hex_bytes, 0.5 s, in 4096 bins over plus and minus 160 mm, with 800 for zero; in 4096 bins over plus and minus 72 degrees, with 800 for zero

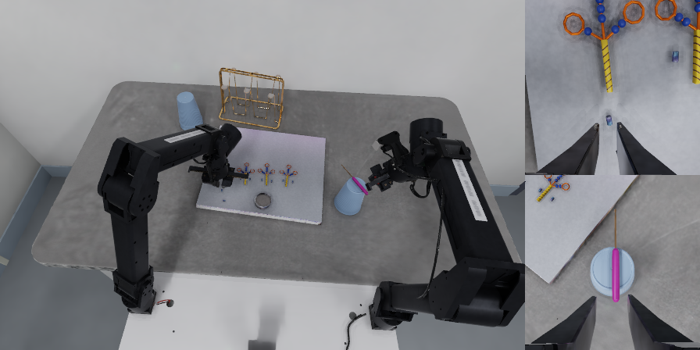R 302 654 446, -24 88 40, 87 1 49, 23. L -114 808 514, 0 100 9, 99 2 -16, 12. Camera 853, 1 82 57, 100 -2 0

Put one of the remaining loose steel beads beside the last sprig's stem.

800800800800800800BA17FF7FC7FC800800800DE9
